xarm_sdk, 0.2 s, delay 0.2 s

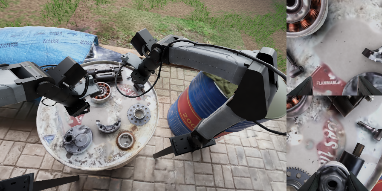R 311 -167 124, 24 27 -93, 76 -65 0, 30. L 231 68 98, 11 -22 -97, -91 -42 -1, 50. Camera -30 -51 613, 44 -23 -87, -25 -96 12
right.set_servo_cartesian([310.6, -166.8, 123.8, 179.9, -21.1, 49.4])
right.set_gripper_position(264)
left.set_servo_cartesian([231.2, 67.9, 97.8, -179.7, -14.1, -65.5])
left.set_gripper_position(432)

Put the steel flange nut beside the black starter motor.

right.set_servo_cartesian([383.6, -161.4, 132.0, 180.3, -22.5, 53.9])
right.set_gripper_position(0)
left.set_servo_cartesian([219.7, 58.8, 107.0, -180.1, -12.3, -71.9])
left.set_gripper_position(439)
